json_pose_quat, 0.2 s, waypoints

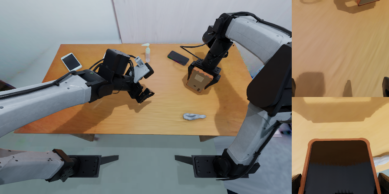R 351 -241 102, -30 19 -93, -62 -79 4, 84. L 317 3 128, 33 -66 -68, -86 -51 8, 98. Camera 54 -3 565, 43 1 -90, 0 -100 -1
{"right": {"position": [0.351, -0.241, 0.102], "rotation": [0.042, -0.929, 0.323, 0.177], "gripper": 0.084}, "left": {"position": [0.317, 0.003, 0.128], "rotation": [0.229, 0.804, -0.440, 0.329], "gripper": 0.098}}

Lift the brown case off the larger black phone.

{"right": {"position": [0.354, -0.230, 0.109], "rotation": [0.101, -0.882, 0.410, 0.208], "gripper": 0.073}, "left": {"position": [0.319, -0.033, 0.122], "rotation": [0.257, 0.765, -0.485, 0.337]}}
